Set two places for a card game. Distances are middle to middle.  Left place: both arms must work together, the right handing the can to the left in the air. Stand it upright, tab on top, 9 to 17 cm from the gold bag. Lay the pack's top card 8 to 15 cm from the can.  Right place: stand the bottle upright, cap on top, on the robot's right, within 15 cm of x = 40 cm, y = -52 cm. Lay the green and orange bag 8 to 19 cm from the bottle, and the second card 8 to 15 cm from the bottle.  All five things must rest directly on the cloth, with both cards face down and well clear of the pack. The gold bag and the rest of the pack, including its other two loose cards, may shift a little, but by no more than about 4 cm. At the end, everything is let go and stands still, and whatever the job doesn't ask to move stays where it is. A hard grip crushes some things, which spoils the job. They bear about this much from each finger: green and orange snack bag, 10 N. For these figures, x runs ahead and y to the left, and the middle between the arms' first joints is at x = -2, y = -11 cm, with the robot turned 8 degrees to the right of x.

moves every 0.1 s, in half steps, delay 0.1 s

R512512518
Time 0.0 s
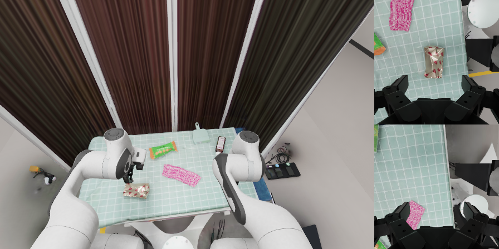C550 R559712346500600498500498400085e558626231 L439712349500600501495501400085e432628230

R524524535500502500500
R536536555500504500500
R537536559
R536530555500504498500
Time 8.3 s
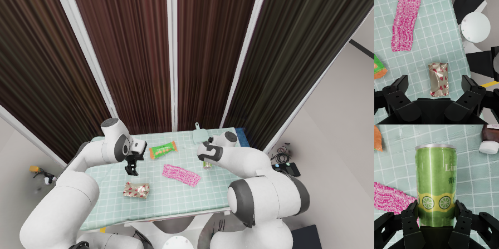C550 R536756391476596512597523505053e558624292 L445717361525596487482492402085e429621254

R447486485514464500490 L530514554486512468500
R448486483514464502490 L529516556486512466500
R448486483514464500490 L530514554488512466500
R450488484514466500490 L530514554490512467500
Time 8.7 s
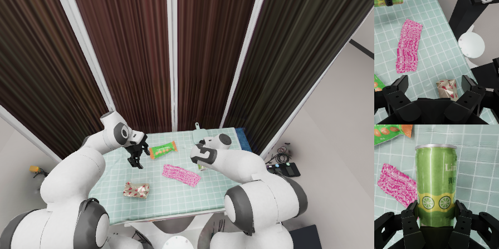C550 R526753387472595515592522533053e555623289 L451720371545586475471488405085e430620276

R447486485516466500490 L530514554490512467500
R448486483516464500490 L528514554490512465500
R450486484516464500490 L527514556490512465500
R450486484514466498490 L529514556492510465500
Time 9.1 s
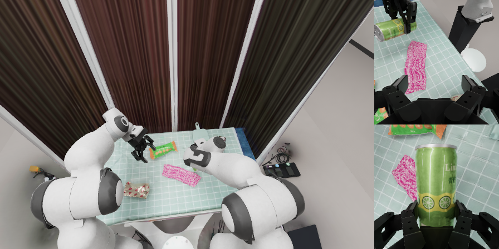C550 R513751384468593517577515561053e552622286 L458724383564568465459491409085e432626300

R447488485516466498490 L530514554492510465500
R449488486516468498490 L528516550492508467500
R457490487514472500490 L525514541494506471500
R471490490510480499490 L520510533496504479500
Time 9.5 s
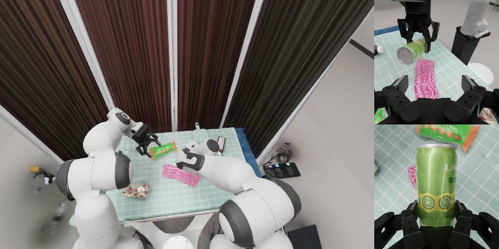C550 R504749381465592519562507578053e550622284 L464728392575551458453496412085e433635315

R478490495508484499490 L520506515498504486500
R480492496506488499490 L521506507499502492500
R482494496506490501490 L522510503499502494500
R486494496506492501490 L516508502499500494500
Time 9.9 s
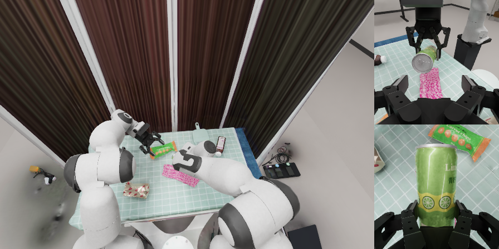C550 R500748380464591519555504583053e549622283 L468729393577547457452498412085e433638320

R490494497504494500490 L514508502499500494500
R490494497504494499490 L512508501
R488494497504492499490 L514508502500502496500
R486494496504492499490 L514508504501502494500
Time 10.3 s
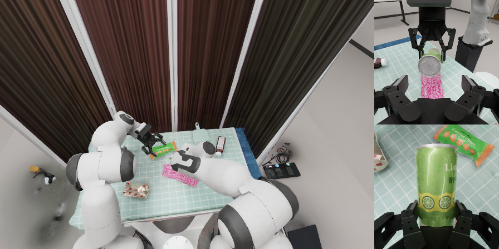C550 R498748379463591520550501586053e549621282 L470731393578544456451499413085e433640322

R492496499 L508506503
R498496502
R500496502 L500496502
hold
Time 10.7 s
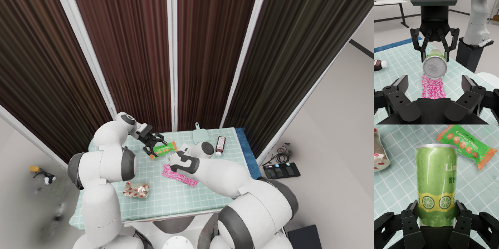C550 R497748379463591520549500587053e549621282 L471731393579542456451500413085e433641323

hold
hold
hold
hold
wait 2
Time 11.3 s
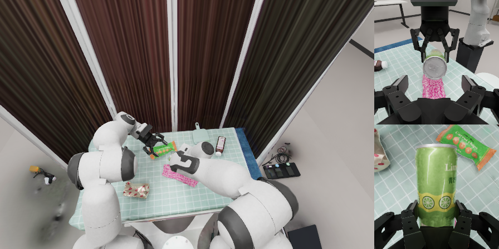C550 R497747379463591520549500587053e549621282 L471731393579542456451500413085e434640322

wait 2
L520508488
L541516477
L558524469
L558522469
L544520473
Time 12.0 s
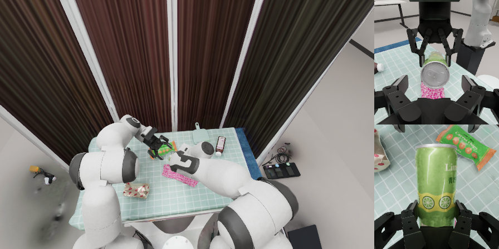C550 R497747379463591520549500587053e549621282 L481735388579542455450500413085e436639321

L537520476
L528516483
L524512487
L513506492
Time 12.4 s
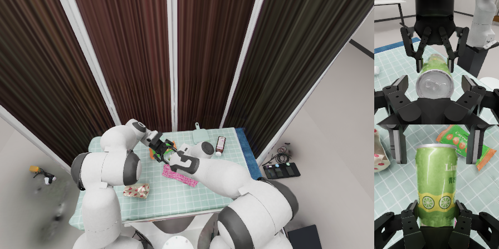C550 R497747379463591520549500587053e549621282 L488738385579542455451500413085e438638319

L509506493
L504502497500498500460
L502500496500500500460
L500500498500500502460
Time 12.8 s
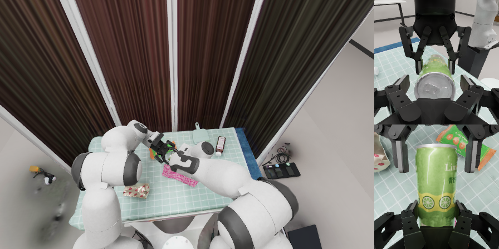C550 R497747379463591520549500587053e549621282 L489739384579542455451500413072e438638319

L500500498500500502460
L500500498502500500460
L500500498502500500460
L500500498502500500460
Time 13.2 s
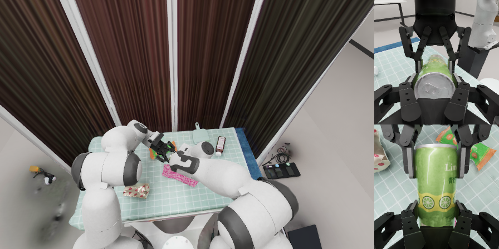C550 R497747379463591520549500587053e549621282 L489739384579542455451499413053e438638319

L500502498502500500460
R500500500500500500532 L500502498502500500460
R500500500500500500532
R500500500500500500532
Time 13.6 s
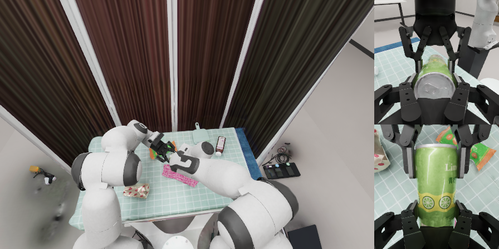C550 R497747379463591521549500587065e549621281 L488739384579542456451500413053e438638319

R502502498500500500524
R511482493500500500516 L481486508
R520458488500500500508 L458476517
R539444493500504500500 L447484502499498510490
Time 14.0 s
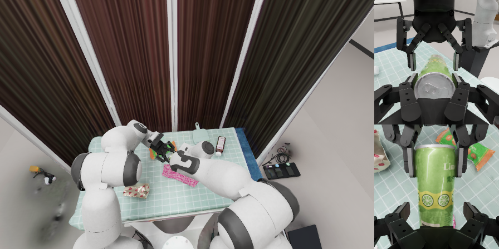C550 R499743379463591521549500587085e548621277 L485737385579543456451501413053e438636317

R553450498498510500500 L454498478497494522490
R550472504498510498500 L478506467499494522490
R550494516497518496500 L484506468503494525490
R555510529497530494500 L475510471502492531490
